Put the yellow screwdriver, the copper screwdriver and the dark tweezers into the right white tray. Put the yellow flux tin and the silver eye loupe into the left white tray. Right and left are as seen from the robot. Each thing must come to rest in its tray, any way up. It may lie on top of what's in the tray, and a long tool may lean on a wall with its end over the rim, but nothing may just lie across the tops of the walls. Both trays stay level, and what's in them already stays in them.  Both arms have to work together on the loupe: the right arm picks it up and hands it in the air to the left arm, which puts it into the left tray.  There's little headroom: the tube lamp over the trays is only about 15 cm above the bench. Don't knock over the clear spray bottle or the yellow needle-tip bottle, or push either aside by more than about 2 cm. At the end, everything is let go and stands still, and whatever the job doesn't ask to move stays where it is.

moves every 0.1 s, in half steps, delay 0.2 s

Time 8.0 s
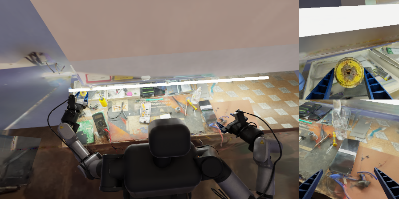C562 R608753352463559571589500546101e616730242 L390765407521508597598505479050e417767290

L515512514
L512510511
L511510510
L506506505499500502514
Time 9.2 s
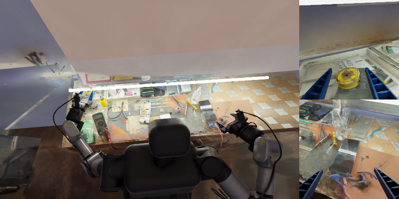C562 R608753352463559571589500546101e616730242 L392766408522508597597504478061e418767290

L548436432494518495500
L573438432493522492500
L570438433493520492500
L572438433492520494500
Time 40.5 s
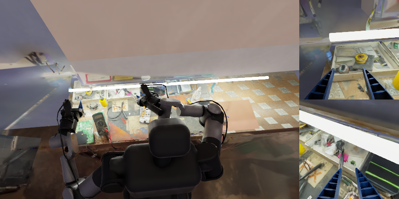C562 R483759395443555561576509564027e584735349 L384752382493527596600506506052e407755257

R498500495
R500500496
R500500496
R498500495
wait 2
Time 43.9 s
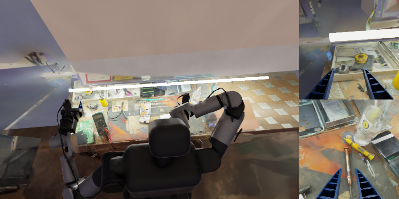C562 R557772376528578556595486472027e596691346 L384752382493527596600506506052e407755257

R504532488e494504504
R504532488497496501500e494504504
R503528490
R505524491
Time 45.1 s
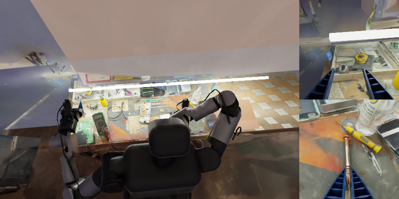C562 R558782373526578556596486475009e594694348 L384752382493527596600506506052e407755257

R503458508500506500491
R504416518498510499491
R463406542509494505491
R433424544513480509491
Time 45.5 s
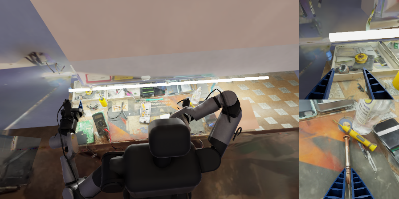C562 R559775373529580553595484472009e594691346 L384752382493527596600506506052e407755257

R425438536512474508491
R425438536512474506491
R425438536511474505491
R425436536510474507491
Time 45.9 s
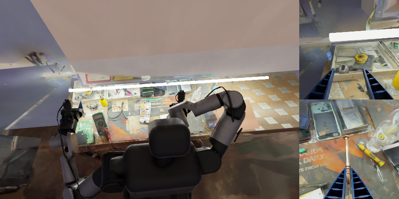C562 R544761381514576563599490491009e593683344 L384752382493527596600506506052e407755257

R456460525508486506491
R486482511e501506503
R498494504e503510504
hold
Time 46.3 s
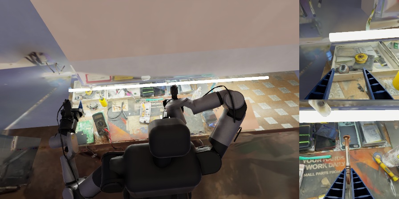C562 R536755384506574567600493499009e592681343 L384752382493527596600506506052e407755257

R500498504
R500496504
hold
hold
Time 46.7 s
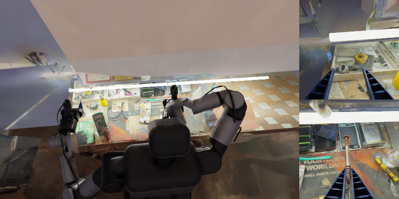C562 R536755384506574567600493499009e592682344 L384752382493527596600506506052e407755257

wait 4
R480502508500496500491e490502506
R432510528503484504491e466512519
R368520547507466508491e438524534
R323530556511454510491e416536540
R300536549513448509491e401546539
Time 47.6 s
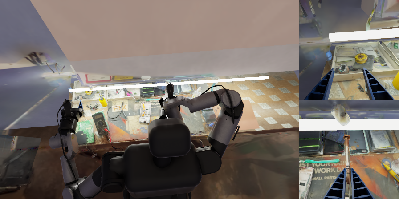C562 R516756392490570570599497517009e583686348 L384752382493527596600506506052e407755257

R297538533517446506491e396554532
R314538513519450503491e401554522
R353534497515460501491e420546511
R410524492509474500491e451530504
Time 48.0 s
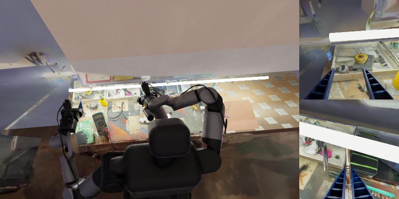C562 R480761399463561571587497548009e568693353 L384752382493527596600506506052e407755257

R466512496503490499491e481512502
R495506497
R499504497
R499504497
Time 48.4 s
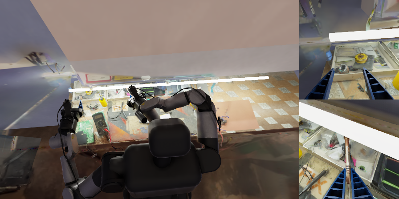C562 R469764398455558568581495558009e560698354 L384752382493527596600506506052e407755257

R499504497
R501504498
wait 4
R495508506
R489516512
R486518518
R486518520
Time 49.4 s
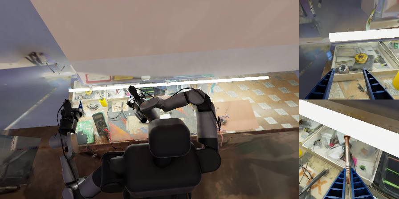C562 R467766399455558568581495558009e558700354 L384752382493527596600506506052e407755257

R486518520
R486518518
R488514514
R491512513
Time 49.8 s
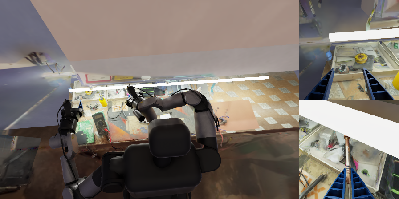C562 R464770403455558568581495558009e556703354 L384752382493527596600506506052e407755257

R492510512
R496506507500500500519
R498502504500500500519
R499498502501500498515
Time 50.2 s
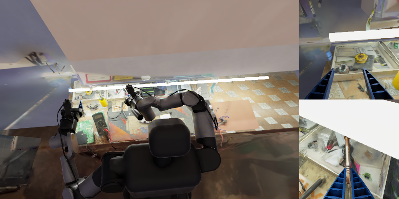C562 R463771404455558568581495558012e554704354 L384752382493527596600506506052e407755257

hold
hold
hold
hold
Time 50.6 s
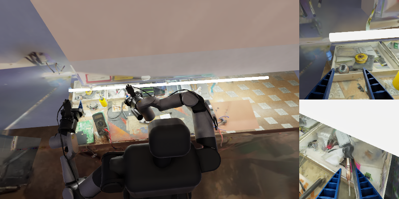C562 R463772404456559568581495558027e555703354 L384752382493527596600506506052e407755257

R523470473
R543440446
R550426424492488512500
R553428419483476520500
R560432423480476521500
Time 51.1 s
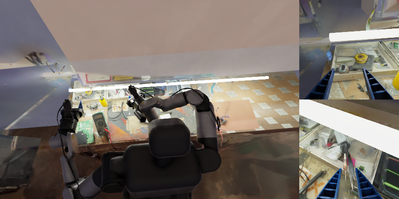C562 R470762395452559566580498560027e565697353 L384752382493527596600506506052e407755257

R560432423480476521500
R559432420480474521500
R561430424479476523500
R561430424479478523500
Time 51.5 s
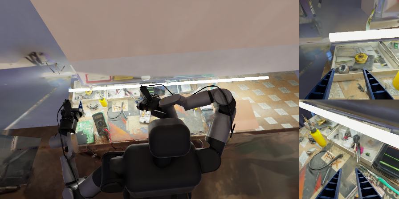C562 R482749379433559545566520572027e591689346 L384752382493527596600506506052e407755257

R561430425482478522500
R537458458491488513500
R513484493
R499502493
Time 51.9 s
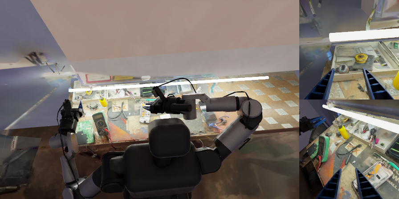C562 R493737367420553528552537577027e610684333 L384752382493527596600506506052e407755257

R499502493
R499502493
R499502493
R500500496
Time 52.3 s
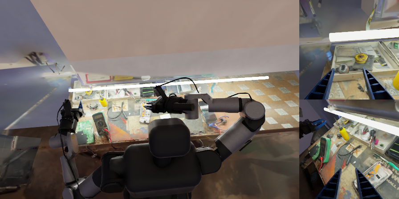C562 R493737366420553528552537577027e611683331 L384752382493527596600506506052e407755257

hold
hold
hold
R513506509501502498500e507504495
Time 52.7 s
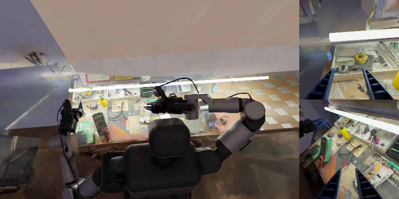C562 R493737366420553528551537577027e613684329 L384752382493527596600506506052e407755257

R552524538505510496500e529518479
R609552569510522489500e557534455
R665580582513530480500e573542427
R706602571513534471500e574538403
R736614548510536463500e563522386
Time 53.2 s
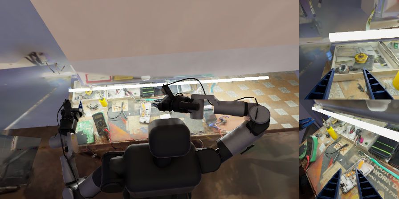C562 R513745378428556542563526573027e620687321 L384752382493527596600506506052e407755257

R744612514505534455500e545504381
R726598487501530453500e526488392
R681572471499522459500e510482415
R613544472498512474500e501482449
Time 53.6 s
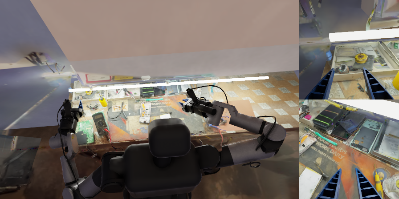C562 R560766383460569559582498558027e630690301 L384752382493527596600506506052e407755257

R545518487498504490500e499490479
R509506496
hold
hold
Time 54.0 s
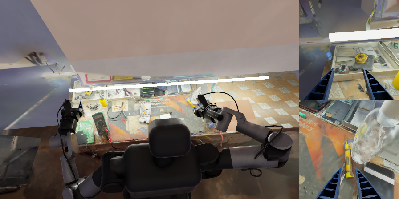C562 R574772380471574560584489554027e631688293 L384752382493527596600506506052e407755257

hold
R500512504499504502500
R498522508498510504500
R498530508496512503500
R497528510499510502500
R498526513499510502500
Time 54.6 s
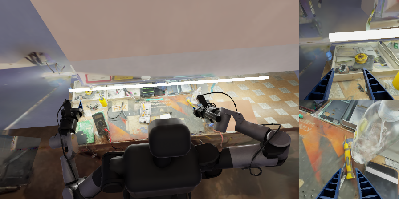C562 R573776381473574561587492548027e631690297 L384752382493527596600506506052e407755257

R501528512499510502500
R501526512499510502500
R503524508498506499500
R503518508
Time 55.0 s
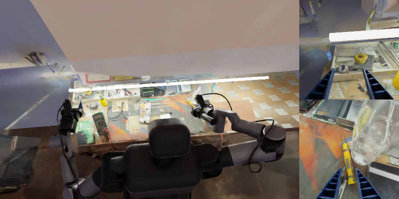C562 R573780383475574563590494542027e631692302 L384752382493527596600506506052e407755257

R505512507500500500472
R507506504500502500472
R508504502498502499485
R506504501498502499490
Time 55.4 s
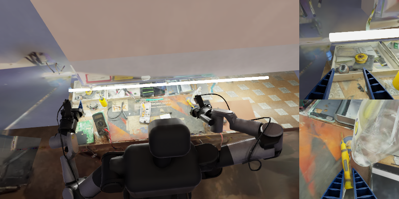C562 R572782384476574563590494542010e631694304 L384752382493527596600506506052e407755257

R504504500500502500490
R504504500501500498490
R506460479498488499490
R507416459498476499490
